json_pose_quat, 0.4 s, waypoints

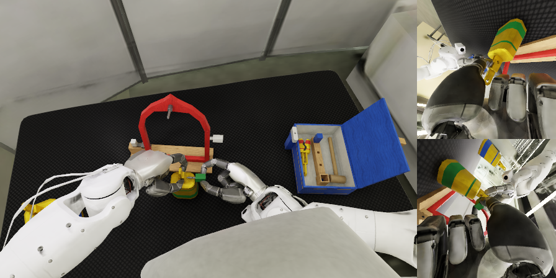R 414 5 110, 24 94 -25, -96 27 11, 15, tips -41 -84 196, -37 -104 196, -20 -77 99, -1 -80 93, 17 -86 82. L 426 58 119, -11 -49 -86, 97 -26 2, 15, tips -43 84 194, -42 108 194, -21 76 101, -1 78 95, 16 83 83. Camera 176 45 780, 46 -11 -88, -23 -97 0
{"right": {"position": [0.414, 0.005, 0.110], "rotation": [0.462, -0.448, 0.651, 0.403], "gripper": 0.015, "thumb": [-0.041, -0.084, 0.196], "index": [-0.037, -0.104, 0.196], "middle": [-0.020, -0.077, 0.099], "ring": [-0.001, -0.080, 0.093], "little": [0.017, -0.086, 0.082]}, "left": {"position": [0.426, 0.058, 0.119], "rotation": [0.166, 0.767, 0.587, -0.200], "gripper": 0.015, "thumb": [-0.043, 0.084, 0.194], "index": [-0.042, 0.108, 0.194], "middle": [-0.021, 0.076, 0.101], "ring": [-0.001, 0.078, 0.095], "little": [0.016, 0.083, 0.083]}}

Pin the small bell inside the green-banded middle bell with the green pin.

{"right": {"position": [0.416, 0.017, 0.109], "rotation": [0.463, -0.446, 0.656, 0.396], "gripper": 0.000}, "left": {"rotation": [0.169, 0.767, 0.587, -0.197], "gripper": 0.000}}
